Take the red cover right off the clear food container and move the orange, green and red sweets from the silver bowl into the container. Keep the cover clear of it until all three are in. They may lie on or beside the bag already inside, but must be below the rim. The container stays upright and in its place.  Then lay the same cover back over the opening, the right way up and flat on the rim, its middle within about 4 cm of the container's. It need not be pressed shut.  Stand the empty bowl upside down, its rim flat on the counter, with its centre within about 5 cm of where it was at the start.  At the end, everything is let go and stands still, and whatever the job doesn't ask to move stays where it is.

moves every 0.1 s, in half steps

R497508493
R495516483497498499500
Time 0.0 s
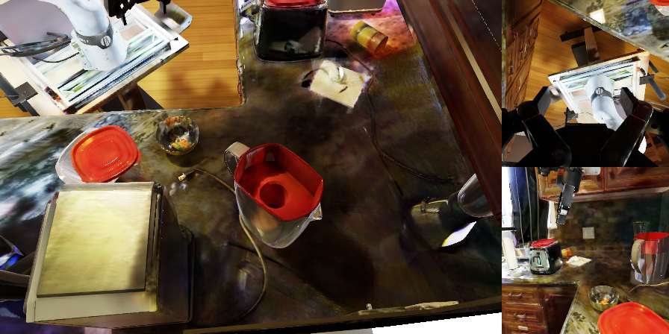C561 R440635419480594526414496449090e370566486

R486534462494498496500
R479554441492496492500
R477548451493496494500
R473556446492494492500
R471560443490494491500
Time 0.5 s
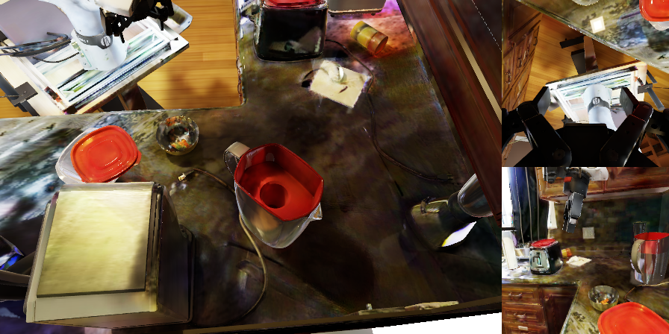C561 R438642411483596523415497448090e371566485

R473560442490494491500
R469566437488494492460
R468568435488492492460
R470564439489492494460
R470566439490492491460
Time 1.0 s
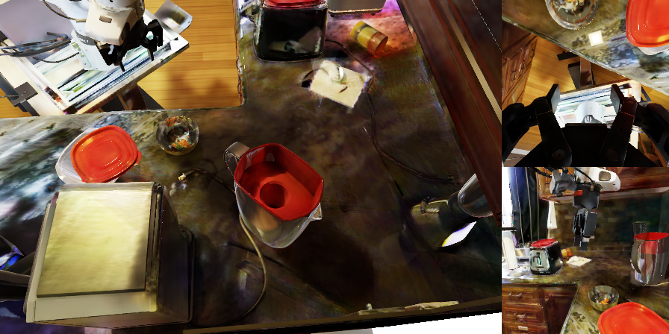C561 R434653400487598517416498446064e371566483

R468568435490492491468
R470564439490494491477
R467568438488494492486
R469570437488492492495
R471566443489492494500
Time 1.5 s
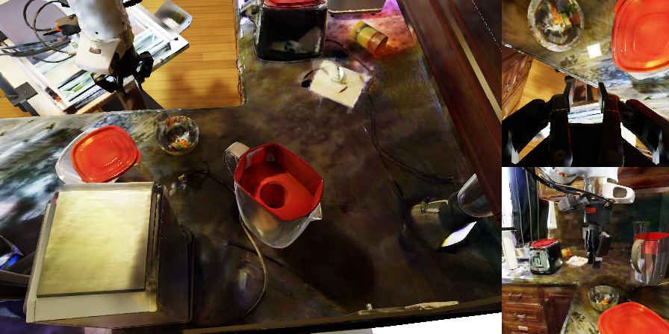C561 R430665388493599511417500444037e372566480

R471568443489492494500
R471568443489492494500
R473566446489492494500
R477548462491494495500
R480542469493494494500
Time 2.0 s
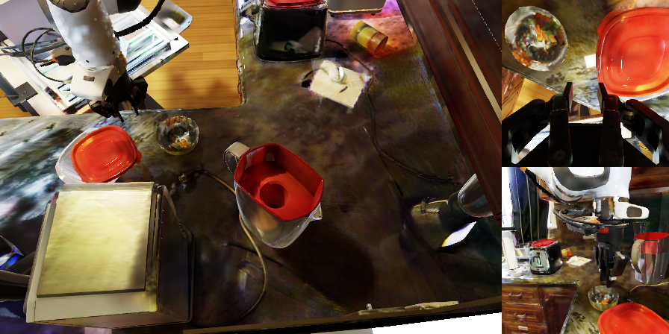C561 R426676379496600505418500442037e375567475

R485536474493496494500
R485534476493496494500
R487532480494496496500
R488530483496496495500
R492524486496496495500
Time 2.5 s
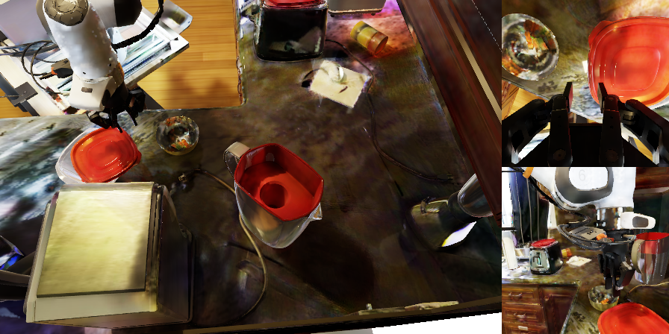C561 R425681375497600502419499441037e376567472

R493522488496496495500
R493520490496498495500
R492520491498498494500
R492520492
R493516494
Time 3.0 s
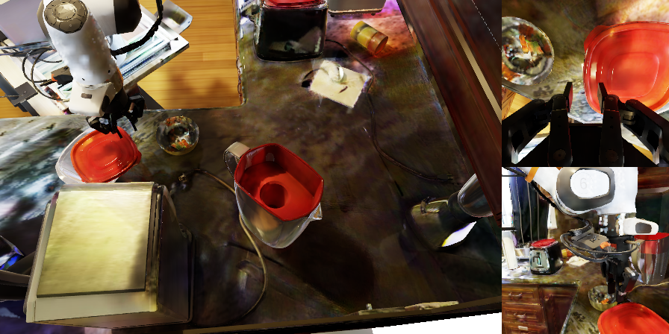C561 R424684373498600501420499440037e377567471

R494512496
R497506499
R497504499
R497502499
R497502499
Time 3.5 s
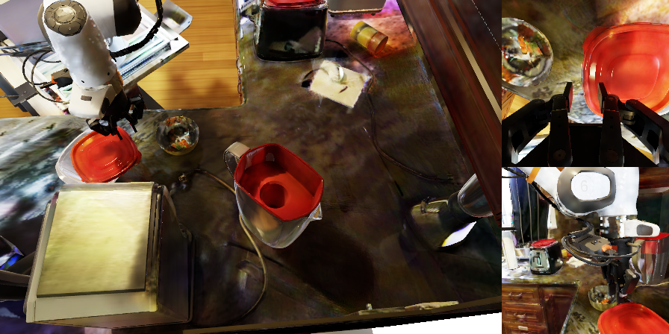C561 R424685373499600501420500440037e378567470

R496504502
R496502502
R497502503
hold
R501498502
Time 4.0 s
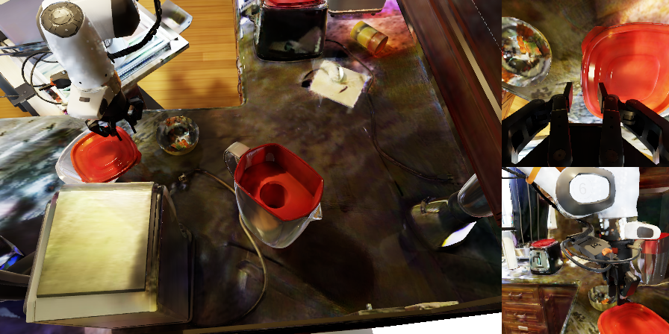C561 R423686373500600501420500440037e377567470

R501496502
R501496502
R501502502
R501508502
R502522504
R502534504
R503542501
R504546498
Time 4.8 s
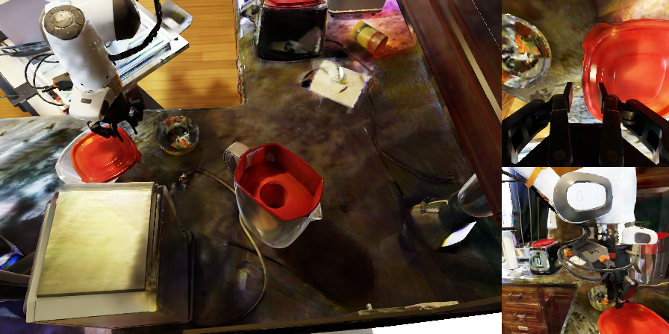C561 R423689374501600500420501440037e378568470

R505538496
R504530494
R504522494
R504516494
R505512496501500502464
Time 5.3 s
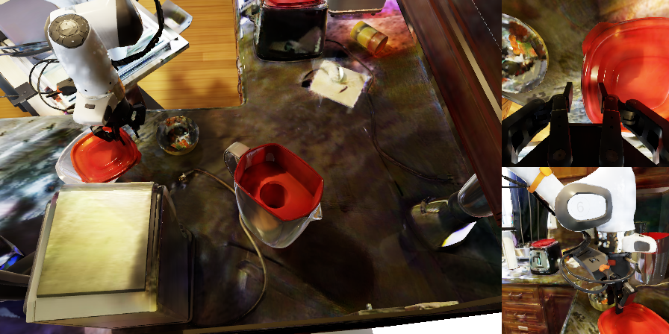C561 R423693374500600500420501440036e379568468

R503512497501500502464
R503510497501500502466
R505510496500500500476
R505510496500500500485
R505510496501500502491
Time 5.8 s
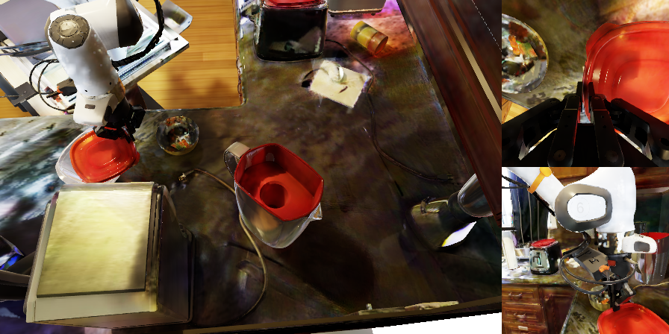C561 R423693374501600500420501440010e379568468

R503500497501500502491
R503490497501500502491
R503474497
R503458497
R503448497
R501444502
R498454505
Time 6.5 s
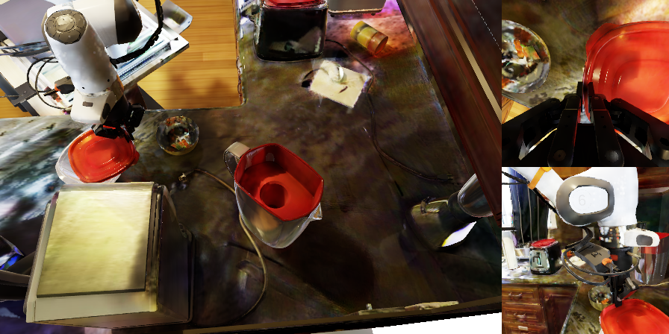C561 R424689372501600499420501440009e379568469

R497464508
R495476509
R495480509
R497482508
R497482508
